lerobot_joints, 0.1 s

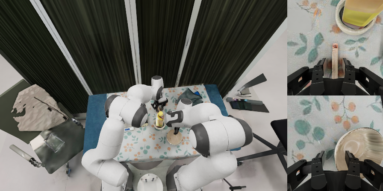R joints 35 0 -25 -161 11 148 60, 311 -186 53, -23 7 -97, -94 26 24, 42. L joints -26 37 -2 -105 -16 129 97, 502 -68 26, -28 -11 -95, -37 93 0, 36. Camera -116 24 1233, 53 3 -85, 3 -100 -2
{"right_j1.pos": 34.7, "right_j2.pos": -0.3, "right_j3.pos": -25.0, "right_j4.pos": -160.8, "right_j5.pos": 10.7, "right_j6.pos": 147.7, "right_j7.pos": 60.2, "right_grip.pos": 50, "left_j1.pos": -26.0, "left_j2.pos": 37.0, "left_j3.pos": -2.1, "left_j4.pos": -105.0, "left_j5.pos": -15.9, "left_j6.pos": 129.2, "left_j7.pos": 96.7, "left_grip.pos": 42}

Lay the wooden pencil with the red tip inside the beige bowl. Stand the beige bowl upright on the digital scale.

{"right_j1.pos": 34.8, "right_j2.pos": -0.4, "right_j3.pos": -25.4, "right_j4.pos": -160.7, "right_j5.pos": 10.7, "right_j6.pos": 147.6, "right_j7.pos": 60.3, "right_grip.pos": 50, "left_j1.pos": -25.9, "left_j2.pos": 36.7, "left_j3.pos": -2.1, "left_j4.pos": -105.3, "left_j5.pos": -16.4, "left_j6.pos": 129.3, "left_j7.pos": 97.2, "left_grip.pos": 42}
